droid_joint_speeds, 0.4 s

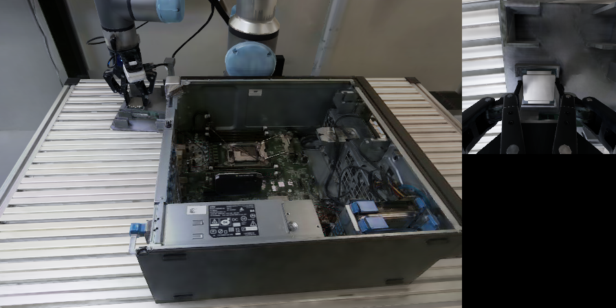R joints -9 -91 146 -145 -90 -93, 330 83 23, -1 0 -100, -99 11 1, 44. Camera 142 799 507, -9 -71 -70, -100 9 4

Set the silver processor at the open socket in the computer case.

[0.00, -0.10, -0.03, 0.13, 0.00, 0.00, 0.95]
